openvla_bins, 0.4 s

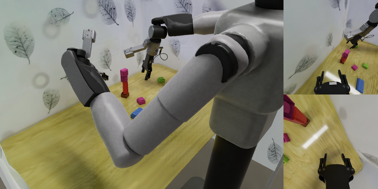R 18 -112 1235, -20 71 67, -25 -70 67, 58. L -191 -69 968, 5 13 99, 100 3 -5, 58. Camera 632, 0 -84 -54

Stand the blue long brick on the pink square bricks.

169 124 129 107 135 98 209 128 128 128 128 128 128 211
